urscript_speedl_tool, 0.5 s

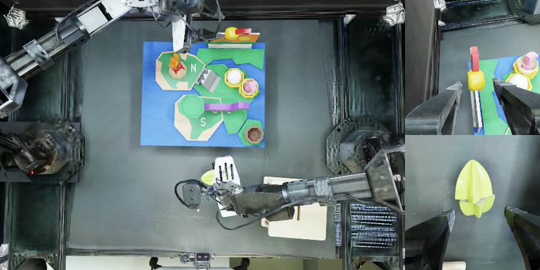R 37 803 -78, -18 98 12, -10 -14 98, 58. L 25 630 288, 88 48 -2, -5 6 -100, 35. Camera 861, -2 100 5, 100 2 0

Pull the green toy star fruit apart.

speedl(in_tool([-0.001, -0.002, 0.034, 0.00, 0.01, 0.00]), a=5) # right
rq_move(0) # right
speedl(in_tool([0.000, 0.000, 0.000, 0.00, 0.00, 0.00]), a=5) # left
rq_move(104) # left
